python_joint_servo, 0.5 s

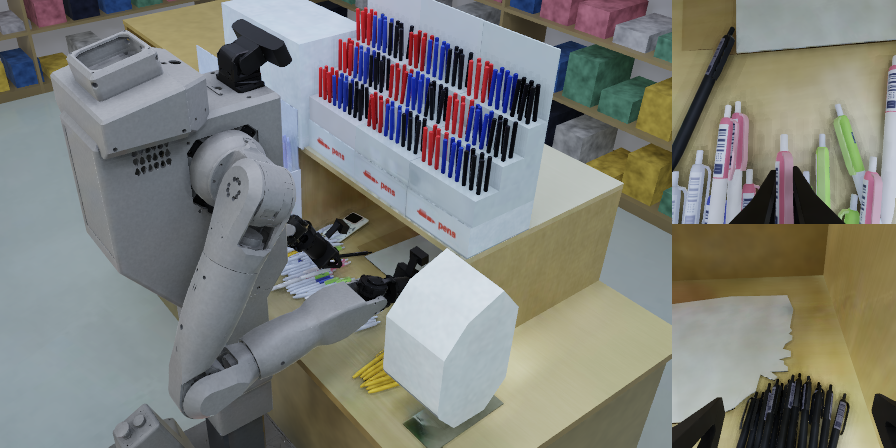R joints 30 -3 -3 126 -4 -25 1, 451 -243 159, 94 1 -33, 0 -100 -3, 89. L joints -15 25 -33 -120 46 43 -46, 400 78 49, 64 -9 -77, -14 -99 0, 10. Camera -575 -1241 1306, 49 66 -56, 81 -59 0
right.servo_j([0.524, -0.045, -0.051, 2.195, -0.078, -0.442, 0.022])
right.gripper.move(0.089)
left.servo_j([-0.256, 0.442, -0.576, -2.093, 0.795, 0.754, -0.808])
left.gripper.move(0.010)

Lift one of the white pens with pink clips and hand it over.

right.gripper.move(0.086)
left.servo_j([-0.260, 0.433, -0.563, -2.124, 0.808, 0.780, -0.830])
left.gripper.move(0.004)
